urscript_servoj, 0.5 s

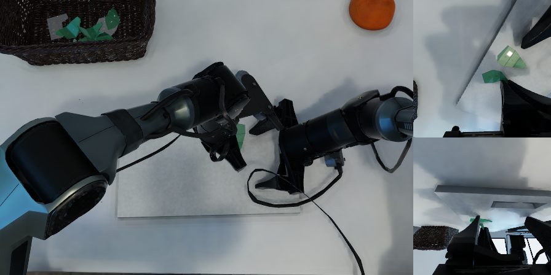R joints 20 114 -45 76 41 37, 251 -66 26, -6 65 -75, -100 -9 0, 95. L joints -49 123 -83 6 58 5, 275 21 36, 1 8 -100, -83 -55 -5, 6. Camera 4 -4 851, 32 4 -95, 3 -100 -3
servoj([0.3455, 1.9867, -0.7815, 1.3239, 0.7114, 0.6524]) # right
rq_move(12) # right
servoj([-0.8548, 2.1450, -1.4468, 0.1025, 1.0142, 0.0885]) # left
rq_move(239) # left

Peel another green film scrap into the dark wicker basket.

servoj([0.3483, 2.0283, -0.7595, 1.3013, 0.6416, 0.6794]) # right
rq_move(13) # right
servoj([-0.8413, 2.1643, -1.4313, 0.1174, 0.9355, 0.0894]) # left
rq_move(255) # left
